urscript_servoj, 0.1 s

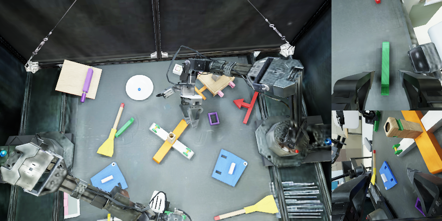R joints -38 28 6 50 96 -58, 73 -105 117, -89 9 -45, 46 16 -87, 67. L joints -30 27 10 21 25 -33, -243 5 25, -13 -48 -87, -96 27 -1, 45. Camera -160 -4 981, 32 -1 -95, -7 -100 -1
servoj([-0.6683, 0.4915, 0.1108, 0.8810, 1.6830, -1.0147]) # right
rq_move(4) # right
servoj([-0.5322, 0.4708, 0.1804, 0.3643, 0.4310, -0.5750]) # left
rq_move(87) # left

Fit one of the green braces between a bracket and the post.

rq_move(0) # right
servoj([-0.5289, 0.4702, 0.1873, 0.3732, 0.4231, -0.5846]) # left
rq_move(91) # left
